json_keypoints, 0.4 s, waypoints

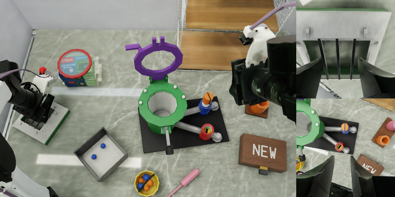R 299 -197 330, 65 24 -72, 34 -94 0, 30. L 315 429 48, 19 -10 -98, -42 -91 1, 61. Camera 6 -4 869, 43 5 -90, 5 -100 -3
{"right": {"points": [220.8, -225.0, 416.3, 290.6, -173.2, 329.9, 307.5, -220.0, 329.8]}, "left": {"points": [291.9, 440.9, 165.1, 298.0, 392.3, 48.4, 331.8, 465.9, 47.6]}}

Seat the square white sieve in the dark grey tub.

{"right": {"points": [220.3, -224.9, 416.0, 290.4, -173.7, 329.5, 307.2, -220.3, 329.7]}, "left": {"points": [291.4, 441.1, 165.9, 300.4, 393.6, 48.7, 334.0, 467.8, 49.5]}}
